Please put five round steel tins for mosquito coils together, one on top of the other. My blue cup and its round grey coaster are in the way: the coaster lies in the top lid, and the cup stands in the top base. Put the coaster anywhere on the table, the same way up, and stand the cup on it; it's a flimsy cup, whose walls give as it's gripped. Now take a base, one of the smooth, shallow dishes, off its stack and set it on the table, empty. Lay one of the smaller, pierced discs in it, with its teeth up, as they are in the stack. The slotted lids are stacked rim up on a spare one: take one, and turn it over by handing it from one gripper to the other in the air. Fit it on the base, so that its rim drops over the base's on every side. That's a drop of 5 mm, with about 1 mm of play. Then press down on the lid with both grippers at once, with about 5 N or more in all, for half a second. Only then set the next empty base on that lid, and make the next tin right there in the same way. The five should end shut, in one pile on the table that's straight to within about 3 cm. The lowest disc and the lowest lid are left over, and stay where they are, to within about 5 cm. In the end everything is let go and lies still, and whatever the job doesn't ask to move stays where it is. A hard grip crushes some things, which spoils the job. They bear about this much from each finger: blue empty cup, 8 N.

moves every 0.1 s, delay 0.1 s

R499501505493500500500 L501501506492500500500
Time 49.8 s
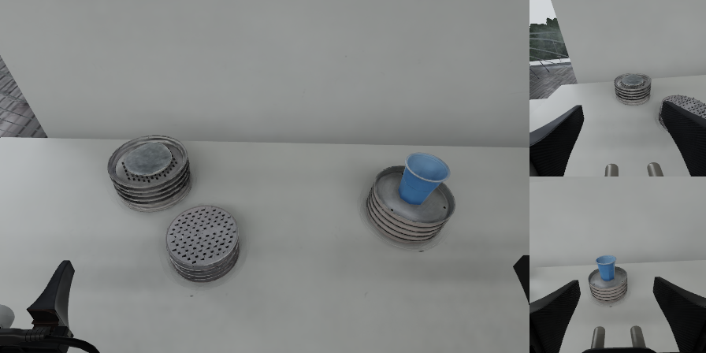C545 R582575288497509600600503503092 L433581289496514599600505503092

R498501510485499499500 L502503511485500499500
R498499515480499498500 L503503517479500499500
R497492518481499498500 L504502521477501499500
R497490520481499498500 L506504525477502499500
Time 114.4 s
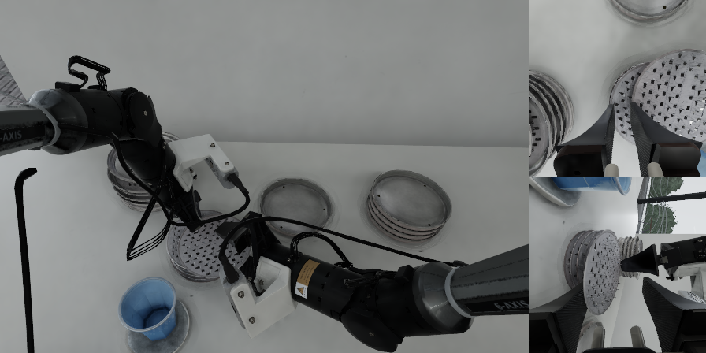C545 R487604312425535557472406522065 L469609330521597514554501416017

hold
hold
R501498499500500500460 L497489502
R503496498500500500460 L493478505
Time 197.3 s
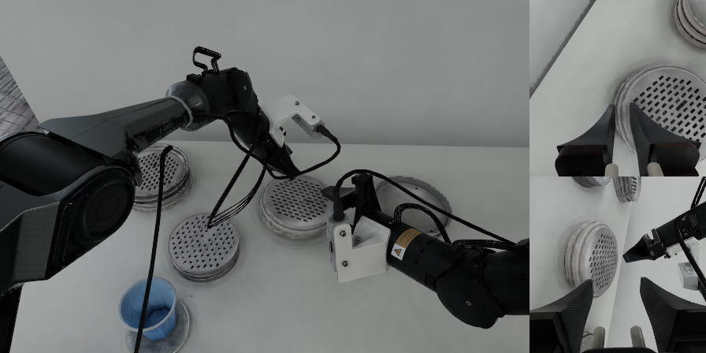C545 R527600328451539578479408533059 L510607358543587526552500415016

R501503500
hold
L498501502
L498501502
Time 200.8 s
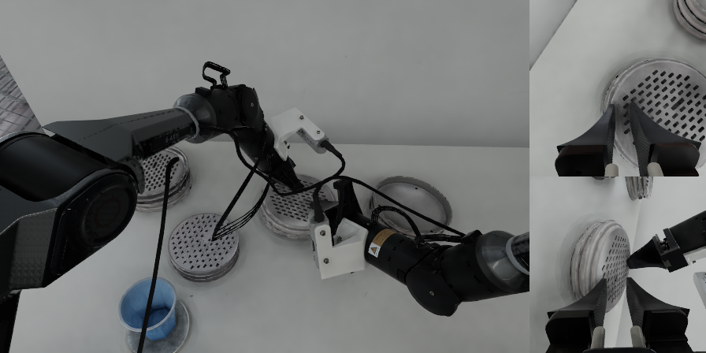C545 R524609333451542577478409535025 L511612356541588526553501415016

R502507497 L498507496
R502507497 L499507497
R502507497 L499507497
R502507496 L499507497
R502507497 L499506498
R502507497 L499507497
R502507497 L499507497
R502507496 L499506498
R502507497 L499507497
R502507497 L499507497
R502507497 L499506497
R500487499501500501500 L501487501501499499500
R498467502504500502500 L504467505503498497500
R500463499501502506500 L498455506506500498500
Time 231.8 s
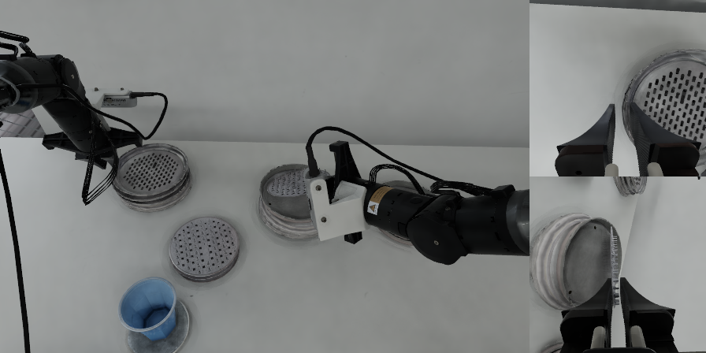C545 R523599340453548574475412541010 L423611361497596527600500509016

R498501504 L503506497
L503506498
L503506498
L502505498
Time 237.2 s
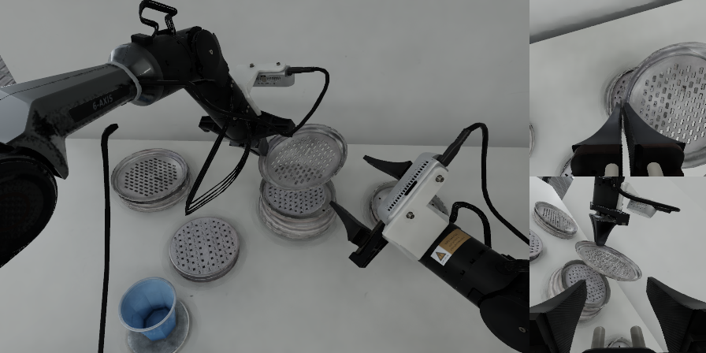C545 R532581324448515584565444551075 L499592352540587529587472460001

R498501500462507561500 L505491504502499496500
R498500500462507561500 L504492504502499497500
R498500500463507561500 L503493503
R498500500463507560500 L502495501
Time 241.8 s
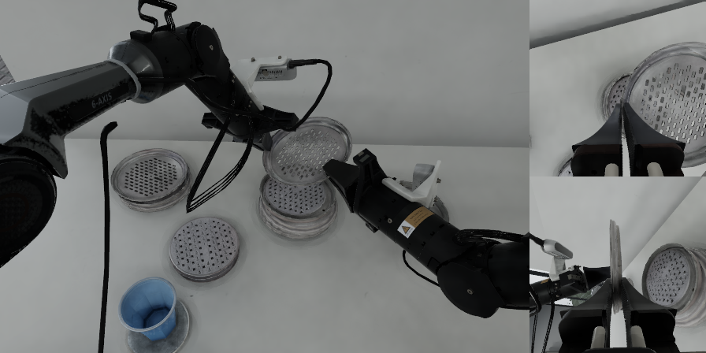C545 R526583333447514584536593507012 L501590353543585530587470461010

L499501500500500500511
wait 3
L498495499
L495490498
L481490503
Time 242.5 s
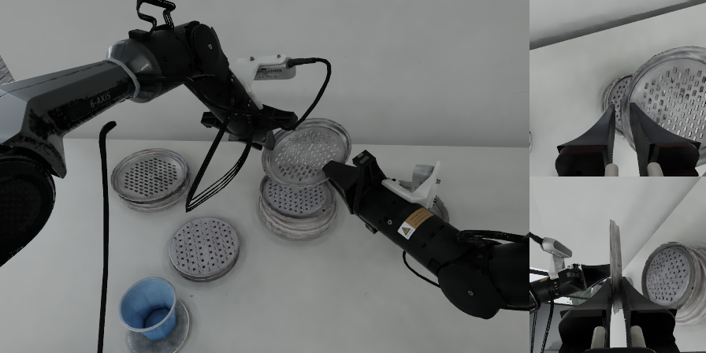C545 R526583333447514584536593507012 L500589354543585531587470461016

L469493507
L468497508
L480499504
L493500499
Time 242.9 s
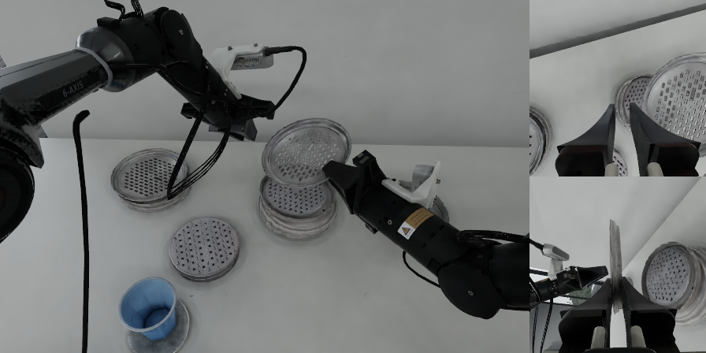C545 R526583333447514584536593507012 L490587357542584533588470462016

R500499500512499481490 L501500496
R500499500524496462490 L503500495
R499499500534494447490 L503500495
R499499500537493441490 L503500496
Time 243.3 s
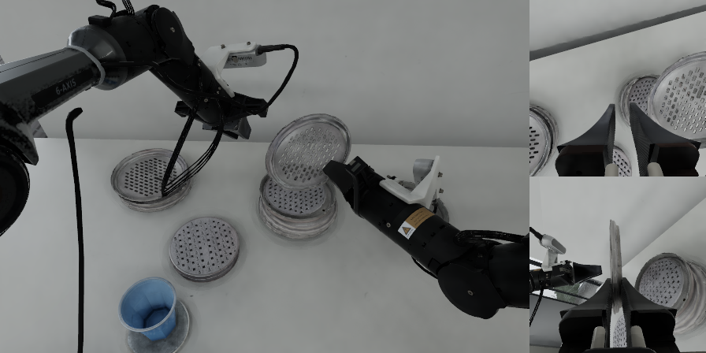C545 R526583333448515584561575525012 L490587357543585532588470462016

R498499499539493439490 L503500497
R497498499539492439490 L502500498
R497498499539492439490 L502502498
R497499499538492439490 L501502499
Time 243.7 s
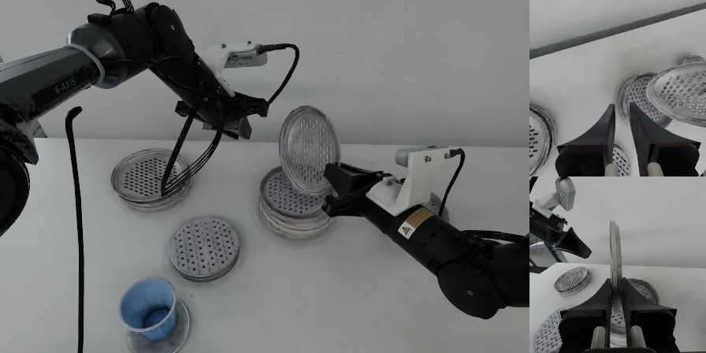C545 R527583333449515585586506551012 L490586357543585531587470461016

R497499498538492439490 L506506506502507503500
R497499498538492439490 L510512512505513505500
R496500498538491439490 L514517517508518507500
R496500498538491439490 L515521518508520508500
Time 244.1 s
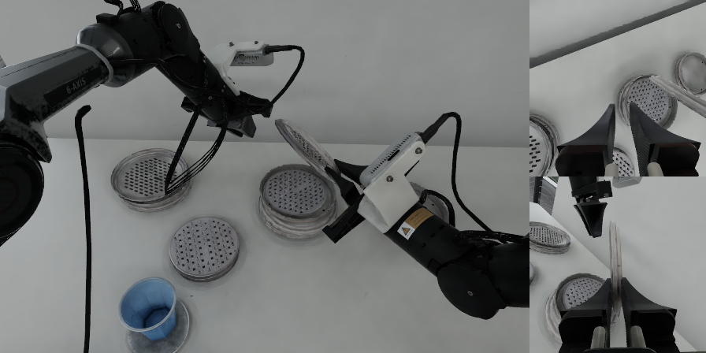C545 R527583333449514585559433546012 L493587360544584531583475450016

R496501498537492439490 L514521519509520508500
R497502498537492439490 L514519519510520507500
R497511501522494456490 L512516518510518507500
R496518502507496474490 L511513515509516506500
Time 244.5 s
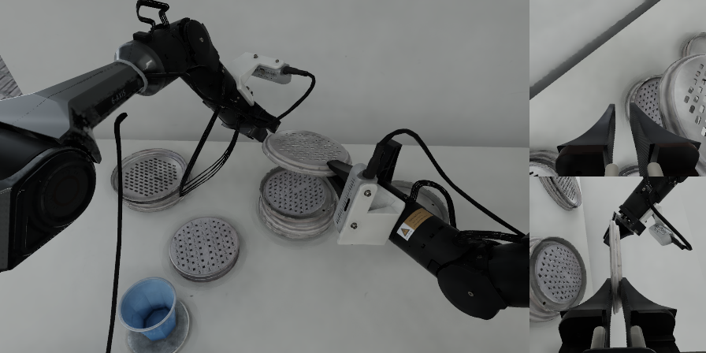C545 R526583333448513585499401515012 L498594366545585529571487430016

R495522503496498487490 L509509512507513505500
R496517502495499494490 L505505508505508503500
R496514501495499496490 L504504506504507503500
R496513501495499496490 L503503506504506502500
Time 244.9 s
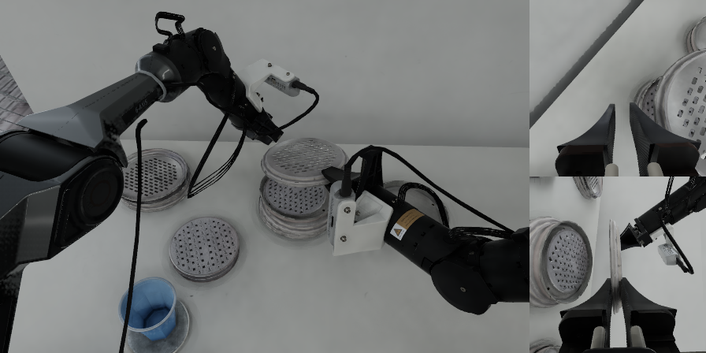C545 R525588334449521583490402518012 L501598369545584528562493422016

R496513501495499496490 L503502506505506502500
R496513501495499496490 L503502506504506502500
R496513501495499497490 L504501506504505502500
R497512501495499497490 L504501506504505502500
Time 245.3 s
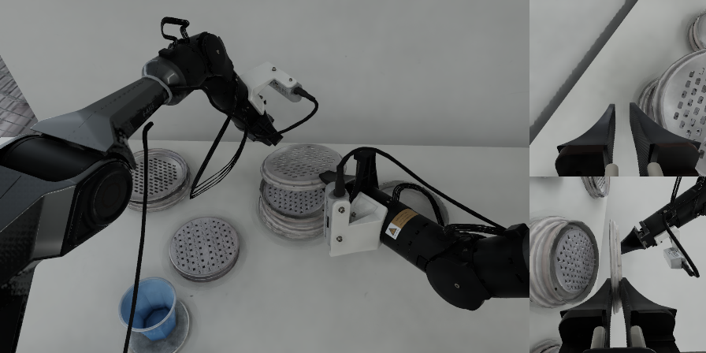C545 R525591335450525583487403522012 L502599371546584528556497417016

R497511500496499497490 L503500505504504502500
R497508499497499498490 L501499503503503501500
R497506498497499498490 L499498502
R498504498 L499496501
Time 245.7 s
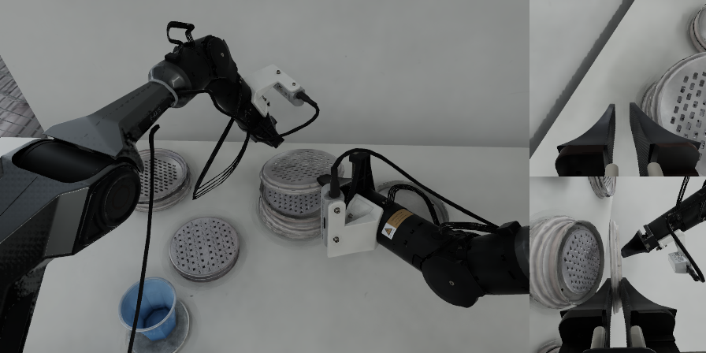C545 R525593335450528582485404524012 L503601372546584528553500415016

R498503499 L499496501
R498502499 L499496501
R498501499 L499496501
R499501498 L499496501
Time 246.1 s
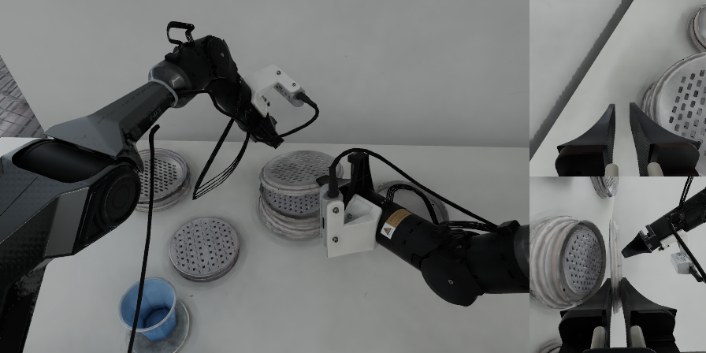C545 R524594335450530581484405525012 L503601372546584528552500415016

L499497501
L499497501
L499497501
L499497501
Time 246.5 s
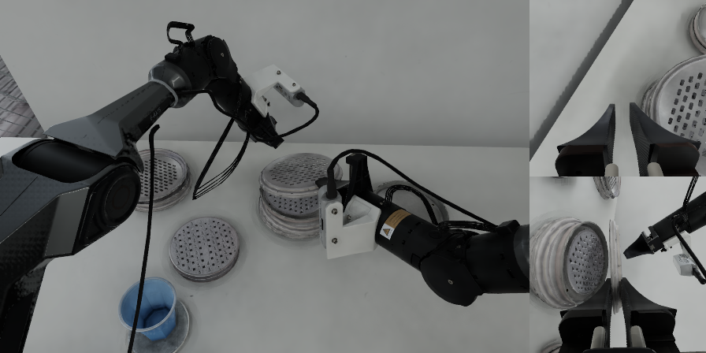C545 R524594335450530581484405526012 L503600372546584528552500415016

L500497501
hold
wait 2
R498504502501500501490 L501509498
R497507504 L503516496
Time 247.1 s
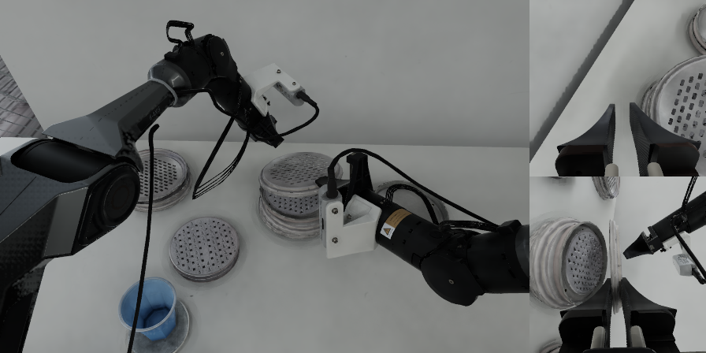C545 R524594335450530581484405525012 L503600372546584529553500415016

R496508506502500502490 L504521496
R496506506503501502490 L506520496
R497502505503501502490 L506513497
R498501504503501502490 L504510498
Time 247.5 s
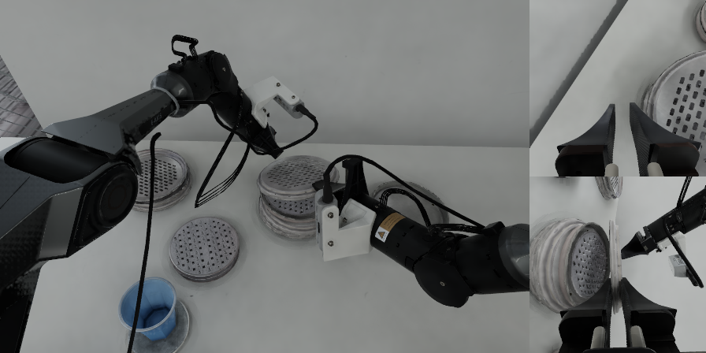C545 R523597336449529581484404525012 L504607370545584529553500415016

R500501504 L503508499
R501501504 L503509499
R501502504 L503510499
R501501503 L503509499
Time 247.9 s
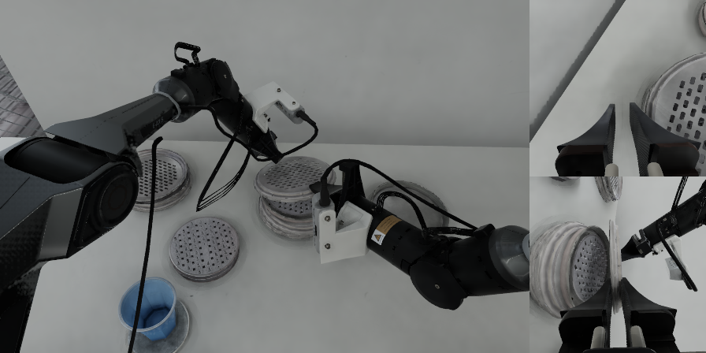C545 R522598336448528581485404524012 L504608370546584530553501415016

R501503503 L502508498
R502504503 L502506498
R502503503 L502506498
R502501503 L502504498
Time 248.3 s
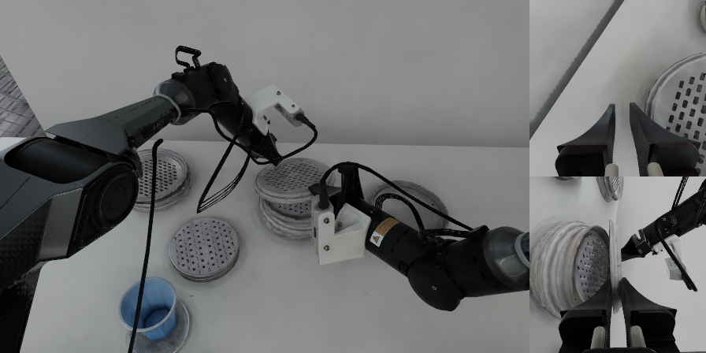C545 R522599336448528581485404524012 L504609370546584530553501415016

R502500502 L502504498
R502500502 L502504499
R502500502 L502503499
L501502499
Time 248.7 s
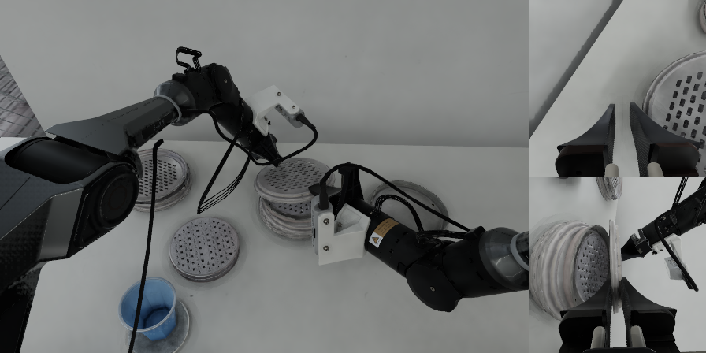C545 R522599336449527582486404523012 L504609370546584529553501415016

L500502500
L500502500
L500502500
hold
hold
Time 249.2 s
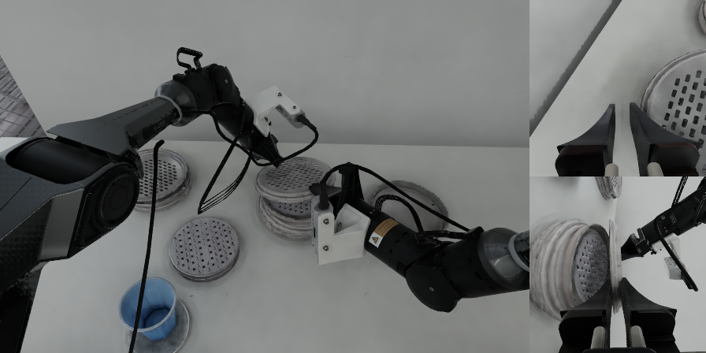C545 R522599336449527582486404523012 L504610370546584529552501415016

hold
R500500500500500500540
R500500500500500500540
R500500500499500500540
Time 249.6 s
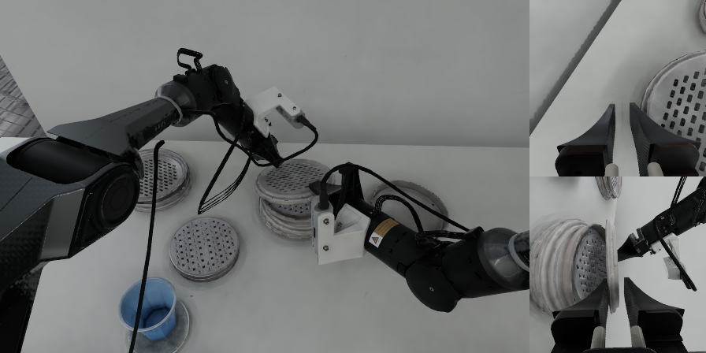C545 R522599337449527582486404522039 L504610370546584529552501415016

R501500500499500500521
R501500500499500500506
R500500500
hold
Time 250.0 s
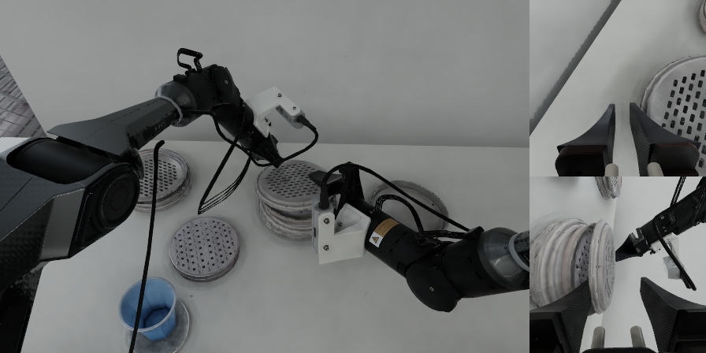C545 R523599337449527582486404523060 L504610370546584529552501415016

hold
L501500498
L502500496
L503500495
L504498494
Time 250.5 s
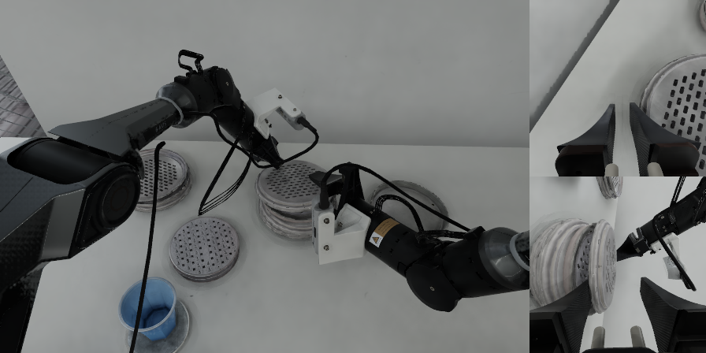C545 R523599336449527582486404523060 L505611369546584529553500415016

L505496494
L505495493
R503499495 L504495494
R507498490 L502495496
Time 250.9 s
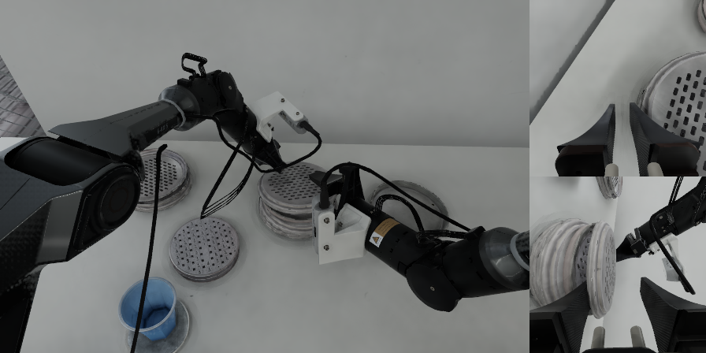C545 R523599336449527582486404523060 L506611368546584529553501415016

R509498485 L502495497
R511499483 L501495498
R511499483 L501495497
R511498483 L502495495
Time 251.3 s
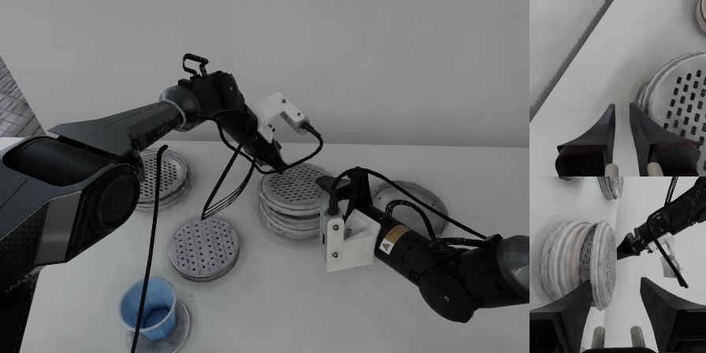C545 R526598332449528582486404524060 L506611367546584529552501415016

R507499488 L503496495
R504500493 L504497495
R502496497498500498500 L503498497
R501491499496499496500 L502498498
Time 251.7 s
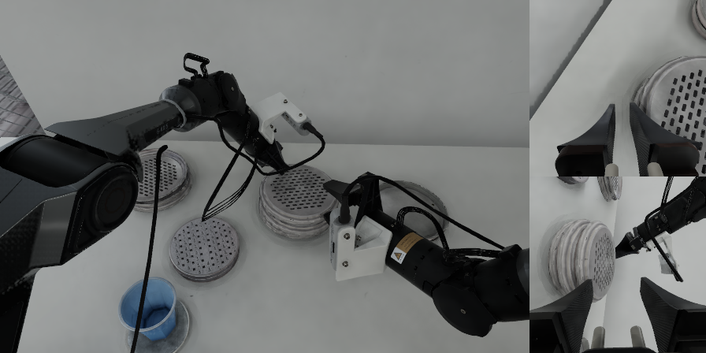C545 R527596329449528582486404524060 L507611366546584529552501415016

R500496499492499494500 L500486499
R500503500490500493500 L498477500
R499508500491500494500 L498472501
R499509499493499495500 L500476495
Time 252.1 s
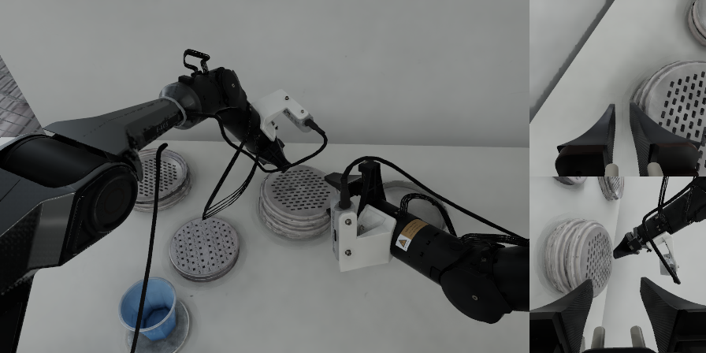C545 R527594330451536579481407530060 L508607366547583529552500415016

R499507499496499497500 L502486490
R499506499 L503493488
R499505499 L504498488
R499505499 L503499490
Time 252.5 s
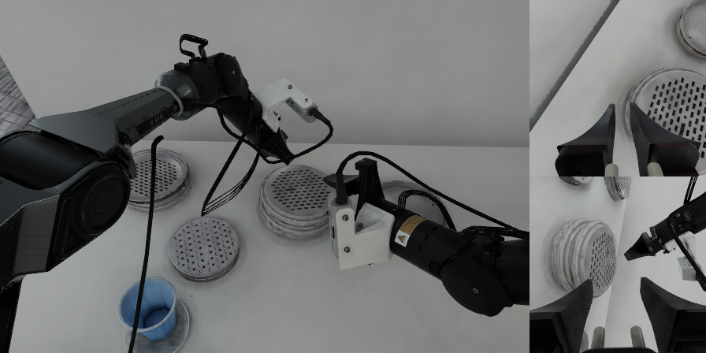C545 R527595329451538578480408533060 L509603362547584528552500414016

R499505499 L502498493
R499504499 L502497494
R500504500 L502497494
R500503500 L501498495
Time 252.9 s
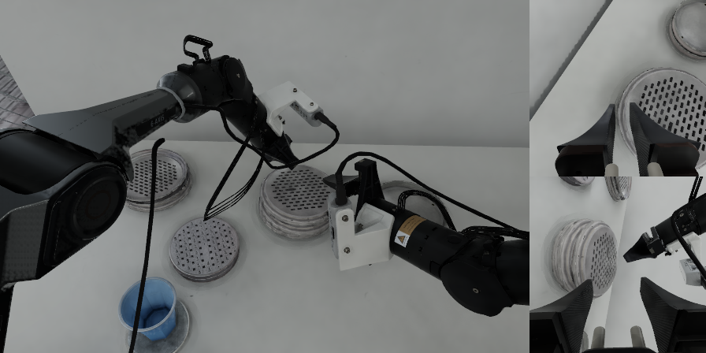C545 R527595329451539578479408533060 L510602360547584528552500414016

R500502500 L500499498
hold
L497500501
L497500501
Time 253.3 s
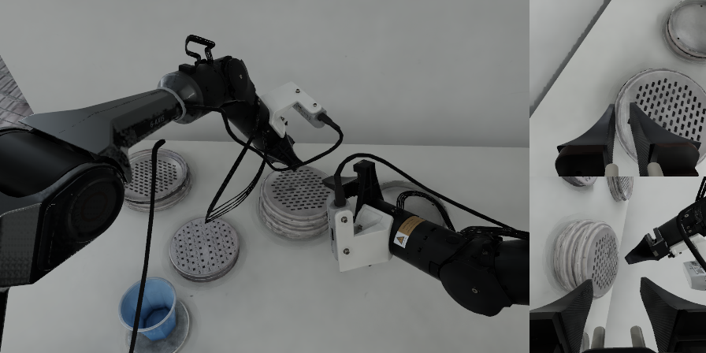C545 R527595329451539578479408533060 L511602359547584528552500414016

L497500501
L498500501
hold
hold
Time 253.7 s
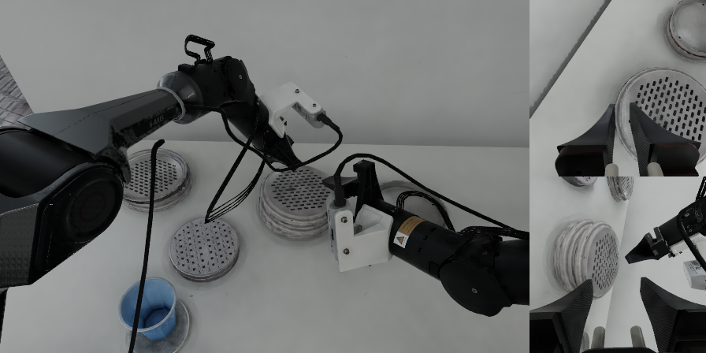C545 R527595329451539578479408533060 L510602360546584529552501415016

hold
hold
R497506506500500500466 L501504499
R493512511500500500466 L503508497499499500500
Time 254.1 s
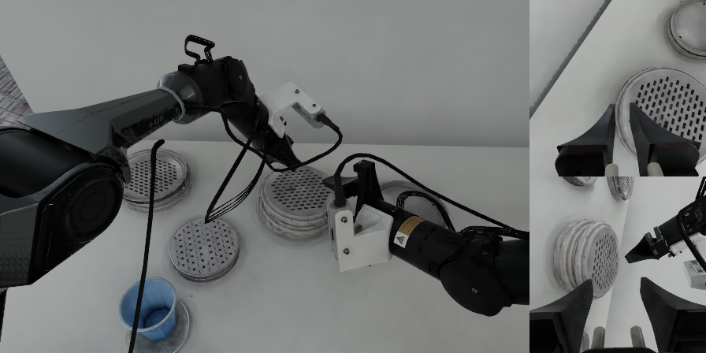C545 R527596330451540578479408534047 L510602359546584529552501415016

R491515514500500501479 L504510495
R491511514 L505510494
R492506512503500502500 L505508495
R495504507502500501500 L503508496500501501500
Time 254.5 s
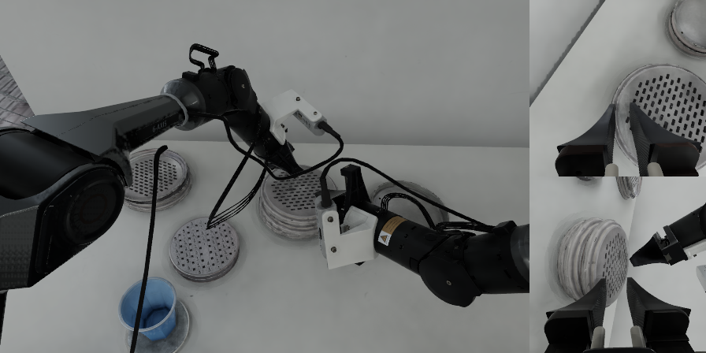C545 R525603334452542577478409536026 L511605358545584529553501415016

R498503502 L501508497
R500504499500500500500 L500509497499501501500
R501504499 L500507498
R502506497499500498500 L500508497498501501500
